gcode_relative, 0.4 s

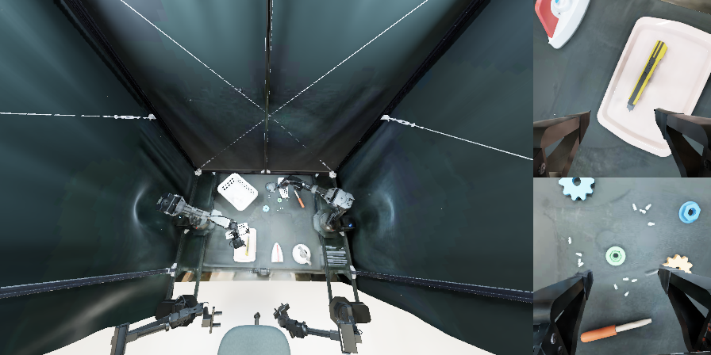R 193 -105 135, -5 24 -97, 99 15 -1, 63. L -108 133 135, -20 -37 -91, -41 87 -26, 63. Camera -241 1 1259, 45 -1 -89, 1 -100 2

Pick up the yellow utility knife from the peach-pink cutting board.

T1 G91 G1 X11.3 Y-4.9 Z2.3 A-0.2 B-0.4 C3.7 S63.0
T2 G91 G1 X-30.6 Y-3.8 Z-21.2 A9.6 B-6.7 C-10.6 S63.0
